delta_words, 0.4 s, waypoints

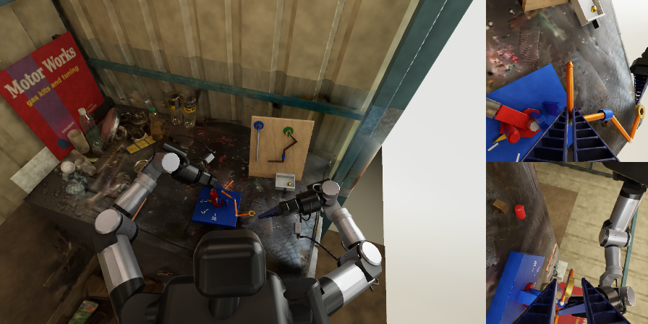R 71 909 460, -93 19 -32, -8 -94 -32, 30. L -83 906 590, 73 68 8, 61 -59 -52, 7. Camera 1040, 0 78 63, 100 0 0

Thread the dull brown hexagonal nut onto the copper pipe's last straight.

R left 3 down 4 near 15 tipaway 14 ccw 11 tipright 4 close 1 L tipaway 0 close 7
